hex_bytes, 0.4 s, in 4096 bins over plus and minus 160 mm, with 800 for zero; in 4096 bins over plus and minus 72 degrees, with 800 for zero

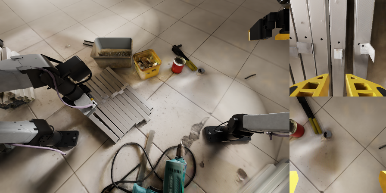R 422 248 368, -3 87 49, 100 1 5, 94. L -263 480 219, 7 100 4, -65 7 -75, 18. Camera 559, 1 88 47, 100 -1 0

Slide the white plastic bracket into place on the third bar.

8008008008008008000006C871A82780B7DE800C1A
